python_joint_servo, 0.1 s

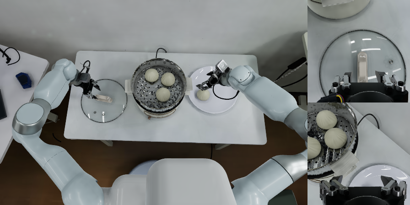R joints 49 37 -102 90 84 -32 -19, 576 -217 231, 33 37 -87, 74 -67 -1, 90. L joints -30 -44 98 -56 -35 -14 62, 536 357 108, -5 -30 -95, -98 17 0, 55. Camera 76 22 1345, 32 1 -95, 2 -100 -1
right.servo_j([0.850, 0.639, -1.774, 1.575, 1.467, -0.560, -0.324])
right.gripper.move(0.090)
left.servo_j([-0.525, -0.759, 1.713, -0.985, -0.605, -0.238, 1.090])
left.gripper.move(0.055)

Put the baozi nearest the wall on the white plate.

right.servo_j([0.867, 0.703, -1.766, 1.605, 1.580, -0.584, -0.219])
